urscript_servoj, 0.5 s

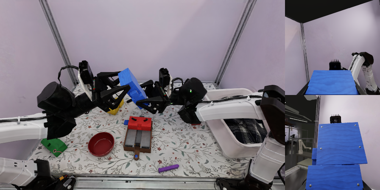R joints 52 101 60 72 -53 20, 163 33 364, -31 89 32, 95 29 12, 60. L joints -54 66 41 54 21 -3, 154 70 428, 17 -88 45, -96 -26 -14, 60. Camera -172 9 649, 77 2 -64, 2 -100 -1
servoj([0.9017, 1.7566, 1.0442, 1.2551, -0.9236, 0.3416]) # right
rq_move(94) # right
servoj([-0.9455, 1.1444, 0.7073, 0.9368, 0.3618, -0.0503]) # left
rq_move(94) # left

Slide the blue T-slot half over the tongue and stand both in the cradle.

servoj([0.8927, 1.7645, 1.0460, 1.2411, -0.8833, 0.3442]) # right
rq_move(202) # right
servoj([-1.0182, 1.1443, 0.6725, 0.9900, 0.2842, -0.0029]) # left
rq_move(205) # left
